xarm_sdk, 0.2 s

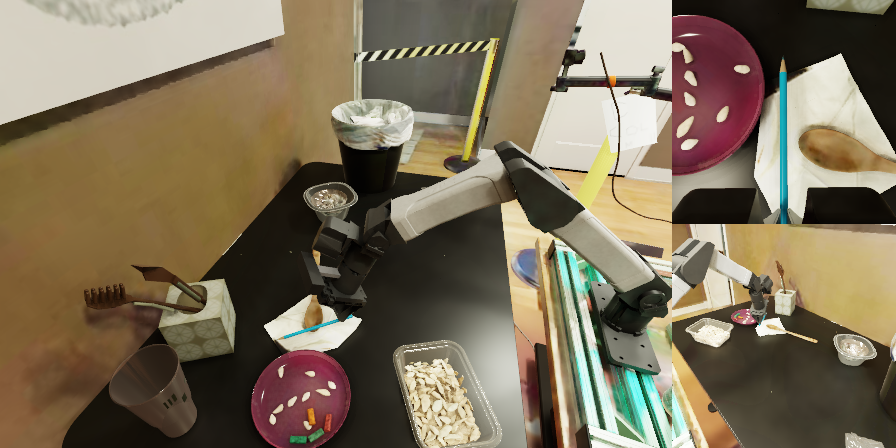R 518 147 60, 37 31 -88, 65 -76 0, 4. Camera 343 557 652, 32 -73 -60, -92 -38 -4
arm.set_servo_cartesian([517.8, 147.1, 60.1, -179.9, -28.7, 40.3])
arm.set_gripper_position(51)

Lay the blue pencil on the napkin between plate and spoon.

arm.set_servo_cartesian([520.8, 144.9, 53.7, -179.6, -29.4, 41.4])
arm.set_gripper_position(0)
